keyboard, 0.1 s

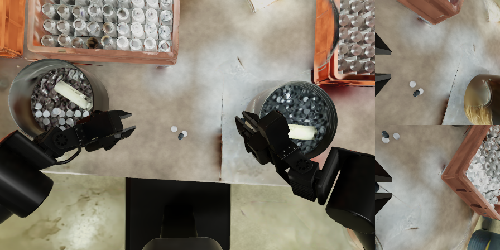R 167 666 0, -37 76 53, 82 1 57, 14. L -129 700 -7, 56 80 20, 34 0 -94, 26. Camera 867, 4 100 -2, 100 -4 0

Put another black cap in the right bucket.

R> d14 r5 w2 e2 x6 L> d9 f9 s1 e1 x1
